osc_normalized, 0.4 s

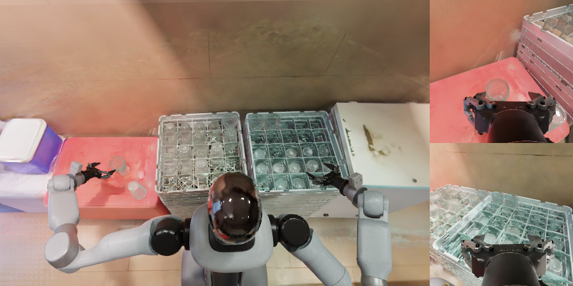R 299 -430 885, 74 34 -58, 42 -91 -1, 101. L 416 627 712, 60 -31 -74, -46 -89 1, 101. Camera -115 50 1942, 47 -1 -88, -4 -100 -1

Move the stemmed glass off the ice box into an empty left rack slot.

[0.000, 0.000, 0.000, 0.000, 0.000, 0.000, -1.00, 0.113, 0.073, -0.201, 0.033, 0.054, 0.015, -1.00]
